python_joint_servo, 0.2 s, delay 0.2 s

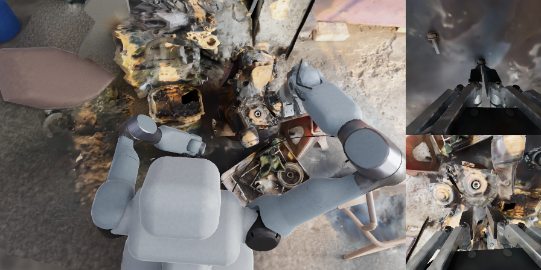R joints -92 -51 41 98 -53 46 10, 508 -303 521, 23 15 -96, -38 92 5, 22. L joints -3 -86 107 -64 140 -30 -24, 376 21 13, 1 1 -100, 93 -36 0, 6. Camera -49 -39 1575, 35 1 -94, 6 -100 1
right.servo_j([-1.612, -0.887, 0.724, 1.709, -0.932, 0.798, 0.170])
right.gripper.move(0.022)
left.servo_j([-0.061, -1.507, 1.869, -1.112, 2.440, -0.516, -0.412])
left.gripper.move(0.006)

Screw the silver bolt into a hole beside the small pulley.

right.servo_j([-1.683, -0.964, 0.721, 1.660, -1.488, 0.536, 0.559])
right.gripper.move(0.021)
left.servo_j([-0.051, -1.496, 1.848, -1.109, 2.457, -0.522, -0.423])
left.gripper.move(0.000)
